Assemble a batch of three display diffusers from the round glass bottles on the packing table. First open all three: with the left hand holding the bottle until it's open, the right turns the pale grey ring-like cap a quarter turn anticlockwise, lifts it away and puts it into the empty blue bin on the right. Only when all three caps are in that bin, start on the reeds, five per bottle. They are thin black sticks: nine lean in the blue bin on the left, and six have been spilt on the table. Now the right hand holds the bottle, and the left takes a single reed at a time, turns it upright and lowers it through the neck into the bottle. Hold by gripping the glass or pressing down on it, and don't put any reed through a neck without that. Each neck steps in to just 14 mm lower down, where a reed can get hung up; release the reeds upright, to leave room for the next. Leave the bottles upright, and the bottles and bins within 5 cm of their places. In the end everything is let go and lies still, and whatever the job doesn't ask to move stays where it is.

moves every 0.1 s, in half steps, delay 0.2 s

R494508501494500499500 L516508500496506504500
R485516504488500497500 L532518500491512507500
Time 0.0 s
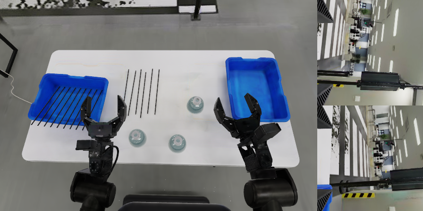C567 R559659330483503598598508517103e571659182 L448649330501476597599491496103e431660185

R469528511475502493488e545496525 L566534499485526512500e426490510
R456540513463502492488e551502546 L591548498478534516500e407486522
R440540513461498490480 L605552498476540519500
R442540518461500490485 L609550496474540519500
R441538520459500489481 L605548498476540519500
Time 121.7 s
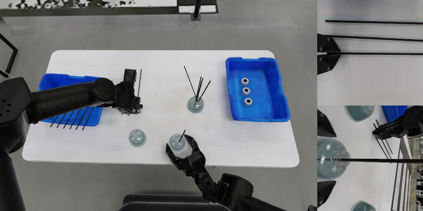C567 R511711299460542581590500544080e604646211 L466713333501599517600501491003e408601280

L456410497517540508498
L439420505525558513498
L430442510530568519498
L432460517530564521498
L445468526530560521498
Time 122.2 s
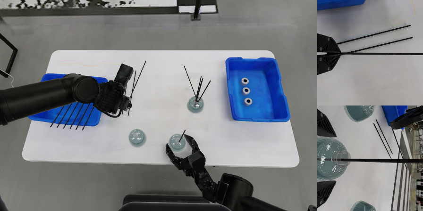C567 R511711299460542581590500544080e604646211 L454696336501594535587516454003e397592274

L456470535530556521498
L462472538530554521498
L471468543532552522498
L477468544534550522498
L489460547536552524498
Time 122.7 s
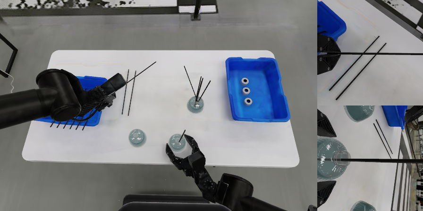C567 R511711299460542581590500544080e604646211 L442686347508580559548549427003e387586266

L495456548538552524498
L511442549544554525498
L515438546545554529498e495478489
L528428535547554529498e500474496
L539418530551554530498
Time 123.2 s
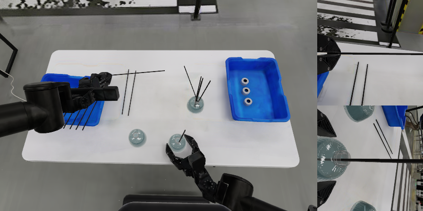C567 R511711299460542581590500544080e604646211 L444672362527557578497581442003e383583260

L551416512553552528498
L559414498553552528498
L571416474553552528498
L575416458553552528498
L582424433553552528498
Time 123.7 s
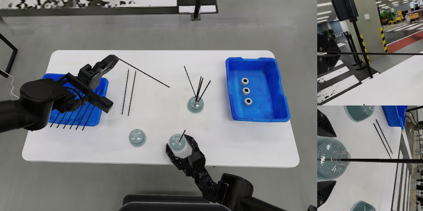C567 R511711299460542581590500544080e604646211 L459648364555527579457590500003e384576260

L583426419555550526498
L584442397552550524498
L581452384552548524498
L574468375550546524498
L571478369546544523498
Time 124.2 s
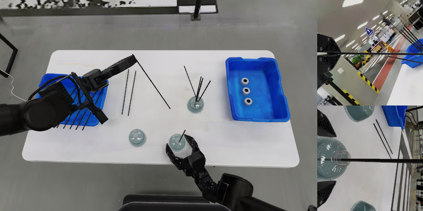C567 R511711299460542581590500544080e604646211 L480630342583509555452561563003e385568258

L563494366542540523498e501486494
L561502364542540521498e500492496
L557514366540538519498
L559524366538538518498
L557534402528528515498
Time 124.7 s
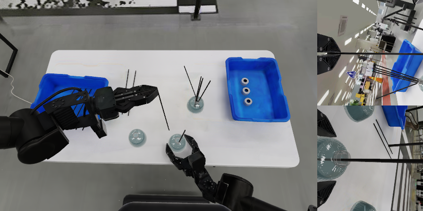C567 R511711299460542581590500544080e604646211 L498628308597511523475518595003e388564259

L557534438519520510498
L544522469509512505498
L529514489504506502498
L512510497e503512508
L504506498e496510502
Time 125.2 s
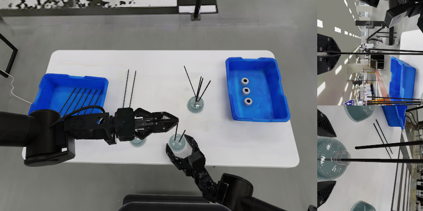C567 R511711299460542581590500544080e604646211 L510634293598517510490500599003e394564266

hold
hold
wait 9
L502502500
L504506502
L506514505
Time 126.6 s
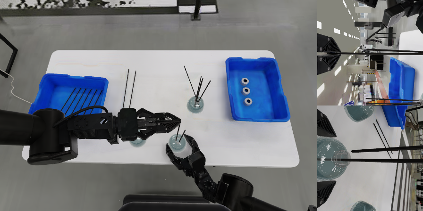C567 R511711299460542581590500544080e604646211 L510635293598517509490500600003e395566267

L509520507
L508526503
L506528501
L504526500
L504522500
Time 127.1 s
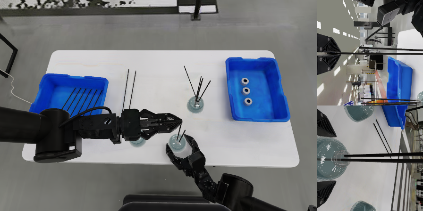C567 R511711299460542581590500544080e604646211 L512640294598517509490500600003e396569270

L508522503
L511522507
L515522510498500500498
L517522512498500502498
L511522507
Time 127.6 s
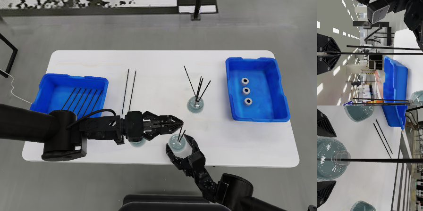C567 R511711299460542581590500544080e604646211 L514646295598518509490501600003e399575274

L506526503
L502528502
L502526502
L502518500
L502512500
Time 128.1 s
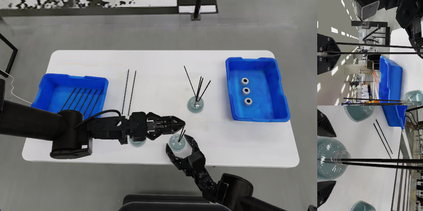C567 R511711299460542581590500544080e604646211 L515653296598519509491501600003e402579276

L502504500
hold
hold
hold
hold
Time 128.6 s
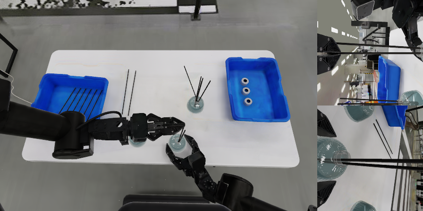C567 R511711299460542581590500544080e604646211 L515654296598518509490501600003e402580277

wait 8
L500500500498500500514
L500498500498500500509
L490486499502500502507
L480474500504500504500
L455474509510496519500
L436478517516492534500
L427488526523492545500
